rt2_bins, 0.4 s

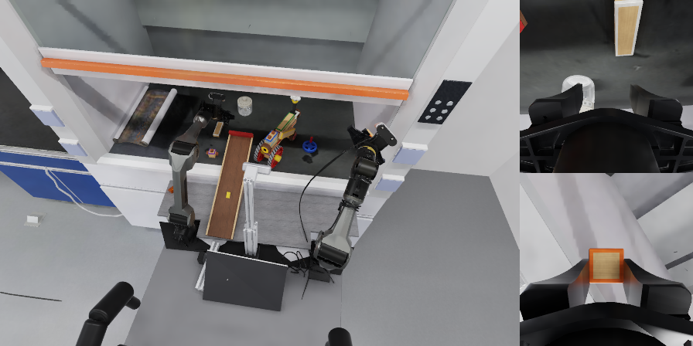R 261 -349 389, 93 -17 -34, 34 78 53, 31. L 550 264 106, 65 -3 -76, 7 100 3, 59. Camera -461 -101 1108, 57 10 -82, 17 -98 1

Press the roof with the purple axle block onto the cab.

0 128 128 128 128 128 128 209 119 143 100 125 138 135 76
